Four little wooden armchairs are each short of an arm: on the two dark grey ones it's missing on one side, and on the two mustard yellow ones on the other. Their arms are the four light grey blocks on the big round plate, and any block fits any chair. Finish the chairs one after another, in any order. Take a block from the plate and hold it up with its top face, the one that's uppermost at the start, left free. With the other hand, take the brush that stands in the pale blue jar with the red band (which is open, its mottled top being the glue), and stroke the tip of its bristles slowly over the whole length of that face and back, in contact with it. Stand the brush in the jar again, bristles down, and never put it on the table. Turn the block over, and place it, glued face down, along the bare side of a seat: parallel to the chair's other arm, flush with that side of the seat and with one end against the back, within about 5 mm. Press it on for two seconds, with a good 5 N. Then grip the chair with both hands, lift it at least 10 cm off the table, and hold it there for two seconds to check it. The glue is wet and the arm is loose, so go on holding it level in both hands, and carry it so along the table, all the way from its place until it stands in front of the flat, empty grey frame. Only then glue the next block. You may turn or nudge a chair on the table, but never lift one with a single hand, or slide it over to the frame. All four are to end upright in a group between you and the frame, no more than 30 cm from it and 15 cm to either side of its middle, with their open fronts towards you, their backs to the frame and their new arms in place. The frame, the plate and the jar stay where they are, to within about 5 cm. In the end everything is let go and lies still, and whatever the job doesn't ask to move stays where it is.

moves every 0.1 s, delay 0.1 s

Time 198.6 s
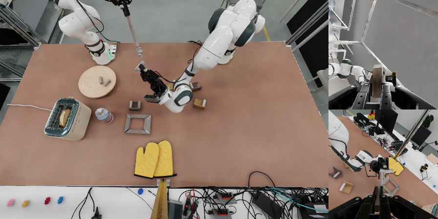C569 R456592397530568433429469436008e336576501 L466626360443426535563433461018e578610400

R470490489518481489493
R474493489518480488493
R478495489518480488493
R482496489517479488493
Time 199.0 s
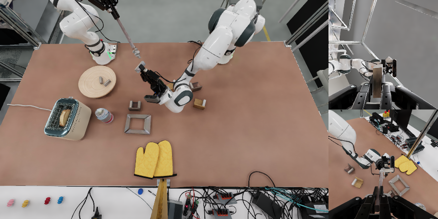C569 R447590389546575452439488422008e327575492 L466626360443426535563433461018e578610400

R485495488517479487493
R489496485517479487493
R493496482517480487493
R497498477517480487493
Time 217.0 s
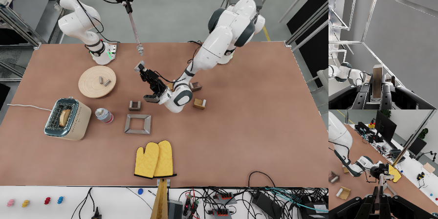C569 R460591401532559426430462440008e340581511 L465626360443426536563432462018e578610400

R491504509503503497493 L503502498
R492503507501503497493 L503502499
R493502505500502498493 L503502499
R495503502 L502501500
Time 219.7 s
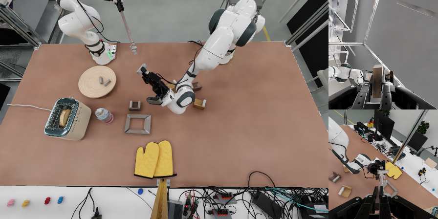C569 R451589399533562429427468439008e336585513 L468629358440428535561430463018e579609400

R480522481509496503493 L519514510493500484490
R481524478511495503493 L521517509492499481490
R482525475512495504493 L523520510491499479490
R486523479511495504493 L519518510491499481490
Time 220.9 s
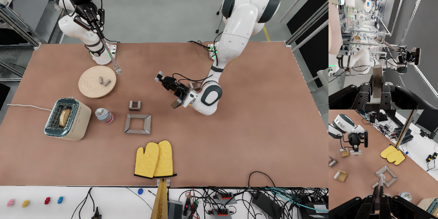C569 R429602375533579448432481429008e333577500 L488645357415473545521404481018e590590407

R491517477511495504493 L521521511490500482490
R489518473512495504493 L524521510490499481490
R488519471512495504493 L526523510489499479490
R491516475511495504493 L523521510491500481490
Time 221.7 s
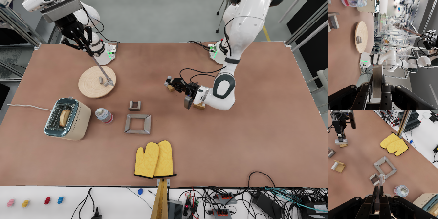C569 R416610359532587463436491424008e336569487 L501658357412510546487401497018e595579416

R488519469512495504493 L529522509489500480490
R491516474511495504493 L526520509490500482490
R489518471511495504493 L528519509490500481490
R487519468512495504493 L530521509490500480490
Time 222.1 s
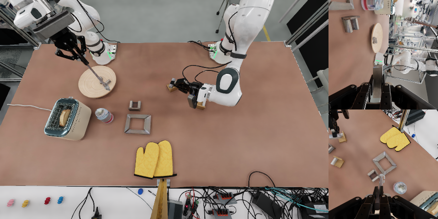C569 R410614351531591472438497422008e339566479 L508664358415529544470405504018e598575420

R490517473511496504493 L527518508491500482490
R488518469511496505493 L529518507490500482490
R487519467512496505493 L531520507489500480490
R491517472511496504493 L527517507490500483490
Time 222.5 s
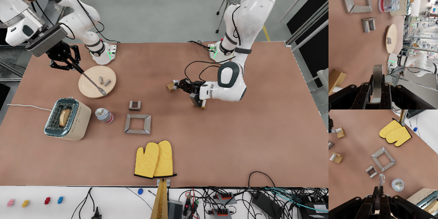C569 R403618343530593480439503421008e344563469 L515670358421546540454412511018e601572425

R488519469511496505493 L529516507490500482490
R486520466512495505493 L531518507489501480490
R489517471510495505493 L528515506490501483490
R486518468511496505493 L529515505489501482490
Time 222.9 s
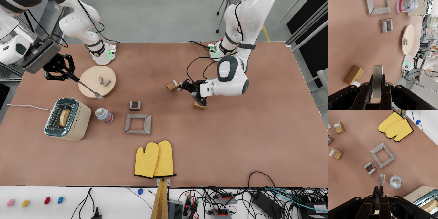C569 R398622335530595489441509420008e350562459 L522677358430562535439423517018e603569429

R484520465511496506493 L532517505489501481490
R487517471510496505493 L528514504490501484490
R485520467511496506493 L529515505489501483490
R483523466512496506493 L532517504488501481490
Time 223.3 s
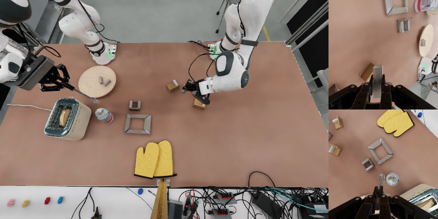C569 R392626327528596498443515419008e358563447 L529683358442576530427436522018e605567432

R485520472510497506493 L527513504490501484490
R484526471509497506493 L529513504489502483490
R485531472509497506493 L533515503488502481490
R489537479508497505493 L537519501487502477490
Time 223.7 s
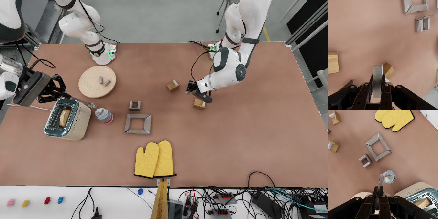C569 R387631319526596505444520419008e366566434 L537689359457587523416452526018e607566435

R491542484507498504493 L538520502486501477490
R495544491505498504493 L537520502486502477490
R498543497504498503493 L536521502486502477490
R500531499503499502493 L530522501487502481490
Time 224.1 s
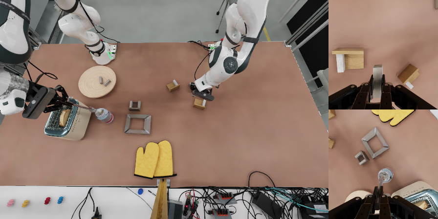C569 R384641314524596510445522420008e370570426 L549697358481597513407478529018e607566437

R501521502 L523521499489503486490
R501513503 L516519497491503489490
R501509503 L513516495493503492490
R500509503 L507515493494504494490
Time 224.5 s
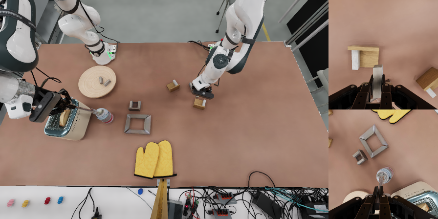C569 R384646313524596512445523420008e371571424 L556704360496600505404494529018e607566437

R500508503 L503514492495504496490
R501507502 L501513491496504497490
R501505501 L500512491496504498490
R501502500 L498511492496504498490
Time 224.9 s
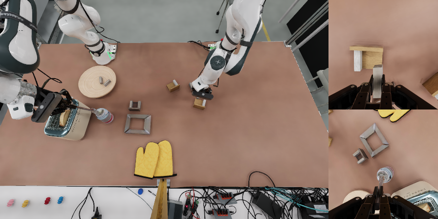C569 R384648314523596513445524420008e371571424 L558708359499600504404498529018e604567436

L497510492497504499490
L496509492497504499490
L495507493497504500490
L494504493497504500490
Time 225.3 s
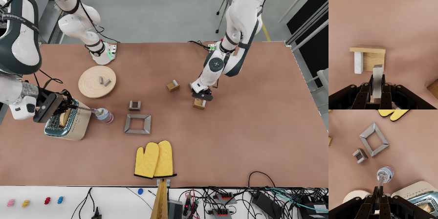C569 R384648314523596513445524420008e372571423 L559711359501600503404500529018e602568435

L493502494498504501490
L493500494498504501490
L493499494498504501490
L493499494498504501490
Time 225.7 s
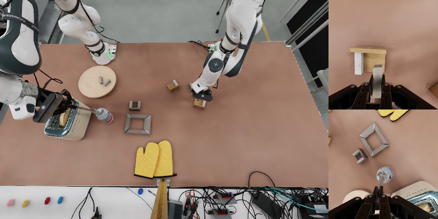C569 R384648314523597513445524420008e372571423 L559712358501600503404500529018e601568434

L493500495498504501490
L495500496
L497501497
L499501499
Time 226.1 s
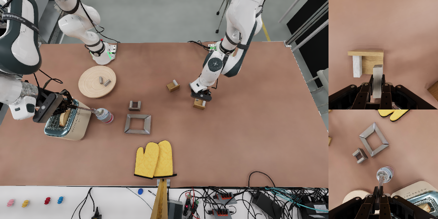C569 R384648314523597513445524420008e372571423 L557712357500600501405500532018e601568434

hold
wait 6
R501509501
R502517501502500498493
R502527502
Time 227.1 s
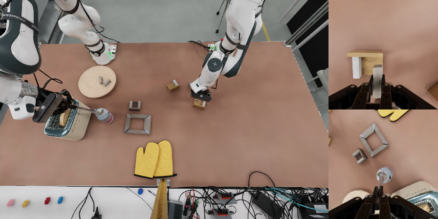C569 R384648314523596513445524420008e372571423 L557712357500600501405500533018e600568434

R502535502
R501541501
R501542502
R502542503
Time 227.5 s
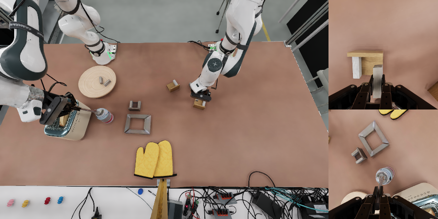C569 R385656314524596514446525420008e373572422 L557712357500600501405500533018e600568434

R503542504
R503544506
R504547507
R504548508
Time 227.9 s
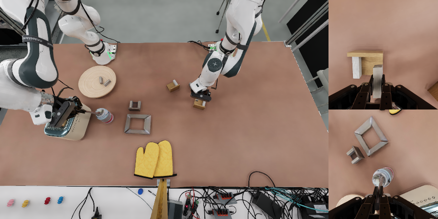C569 R385667315524596514445525420008e374573421 L557712357500600501405500533018e600568434

R504548509
R503541508
R502534506
R502522504
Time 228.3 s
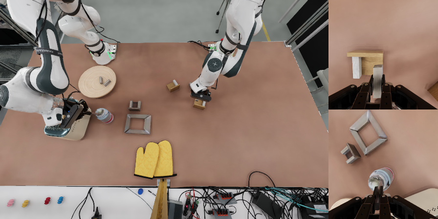C569 R385679316524596514445526420008e376574419 L557712357500600501405500533018e600568434

R502513503
R502507502500500500519
R503505502500500500519
R503505502500500500519
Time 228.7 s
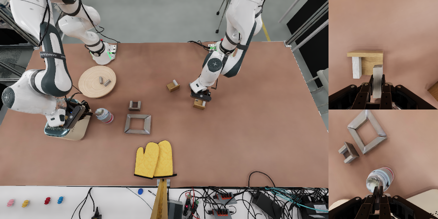C569 R385682317524596515445526420014e376575418 L557712357500600501405500533018e600568434

R502505502500500500507
R502505502
R501504502
R501503502
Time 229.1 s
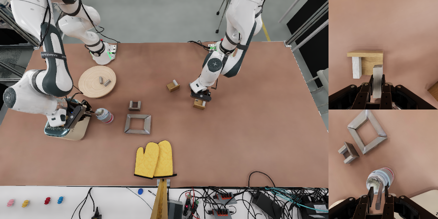C569 R386683317524596515445525420026e376575418 L557712357500600501405500533018e600568434

hold
hold
hold
hold
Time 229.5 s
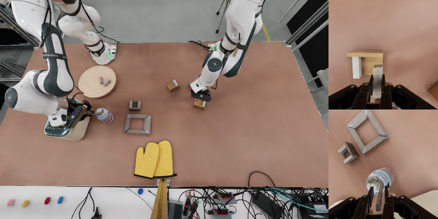C569 R386684317524596515445526420026e376575418 L557712357500600501405500533018e600568434

R500499500500500499518 L500508498
R500499500500500499518 L500516497500501500490
R497492499500500500517 L500525495
R495484497 L500533494
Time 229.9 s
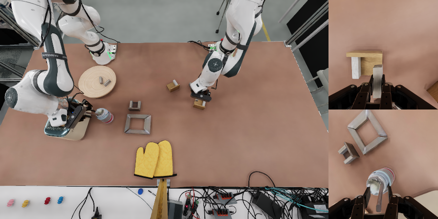C569 R386683317524596515445526420042e376575418 L557713357499600501405499532018e600569434

R492471495 L500535493
R489461495 L499533493
R489463497 L499526492
R488463499 L499519491
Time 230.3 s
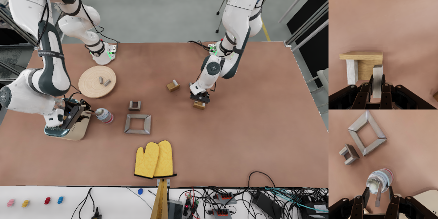C569 R385679315525596513445525420044e376575419 L557720357499600500406499533018e595571431

R488467501 L498513491
R488470502 L498511491
R487474502502500503500 L498510492
R488479503502500503500 L498510492
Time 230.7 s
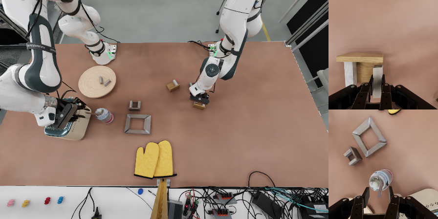C569 R385671314527596513446526420044e374574420 L557722357500600500406500533018e593573430

R487481503502500503500 L498511493
R487482504503500504500 L498511493
R487482504503500504500 L498512493
R487482504502500504500 L498512492
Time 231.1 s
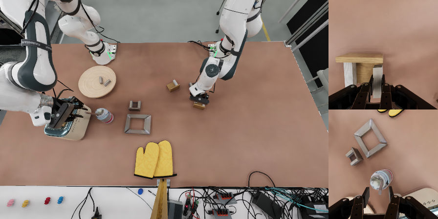C569 R384668313528595513446526420044e374574420 L557723356499600500406499533018e593573430

R487482503502500504500 L498513492
R487485504502500504500 L498512492
R488487505502500504500 L498511493
R488489506502500505500 L498510493
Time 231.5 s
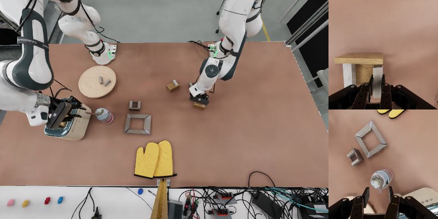C569 R384665312528595513447526420044e374574420 L557724356500600500406499533018e592573429

R488491506503500505500 L498509493
R489491506503500505500 L498509493
R489491506503500504500 L498509493
R491492504502501504500 L499508494
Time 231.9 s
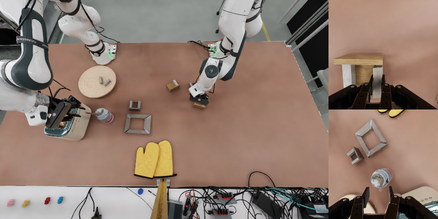C569 R382664313526595514447526419044e373573420 L557724356499600500406499533018e592574429

R494494503 L500507495
R497497502 L500504498
hold
R502501501
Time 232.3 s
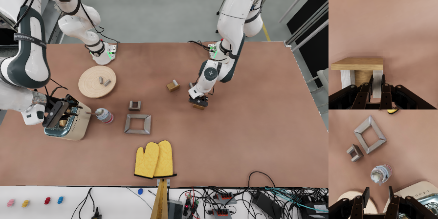C569 R380662314524596515445526420044e373573420 L557726354500600501406500533018e590575427

R502502500
R501502500
hold
hold
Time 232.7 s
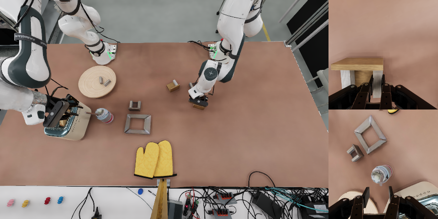C569 R381662314524596515445526420044e373573420 L557726354500600501406500533018e590575427

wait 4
L500503501
L500506500
L500507500
L500510500
L499513500
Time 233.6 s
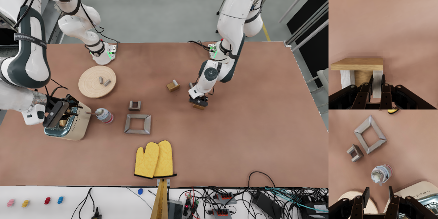C569 R380662314524596515445526420044e373573420 L556726354500600501406499533018e590575427

L499513500
L499515499
L499517499
L499517499
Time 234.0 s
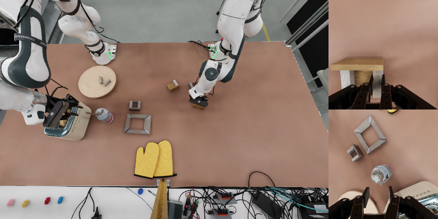C569 R380662314524596515445526421044e373573420 L556726354499600501406499533018e590575427

L499517499
L499517499
L499517499
L499517499
L499516499
L500516499
L500516499
L500516499
L500516499
L500516499
L500516499
L500516499
L500516499
L500516499
L500516499
L500516499
L500516499
L500516499
L500516499
L500516499
L500516499
L500516499
L500516499
L500516499
L500516499
L500516499
L500516499
L500509499
L500502499
L500502499500501498530
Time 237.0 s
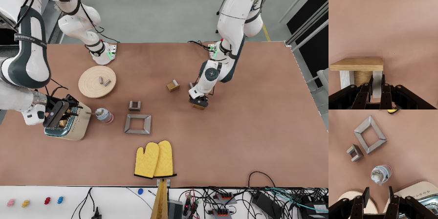C569 R380662314524596515445526420044e373573420 L556726354499600501406498533018e590575426

L500502499500501498530
L500502499500501498530
L499501499500501498522
L498499498499501499510
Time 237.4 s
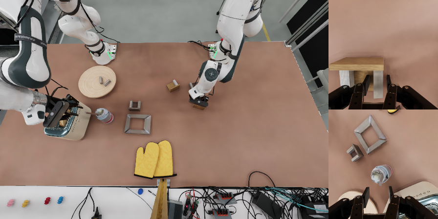C569 R380663314524596515445526420044e373573420 L557727355499600501406499533043e590576426

L498498498
L500498498
L501498498
L502499498
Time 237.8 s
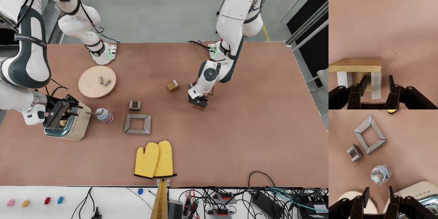C569 R380663314524596515445526420044e373573420 L556727354499600501406499534048e590576426

L503499499
L503499499
hold
R512502503499499499500 L502487502
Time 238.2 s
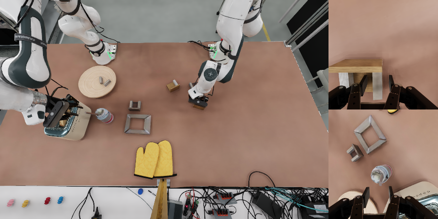C569 R380663314524596515445526420044e373573420 L556727354500600501406500535048e590576426

R524504506498499498500 L502475504
R538506510497499497500 L502463506500501501500
R547506514496499496500 L502452509501503502500
R550504517496500495500 L504448512502504504500
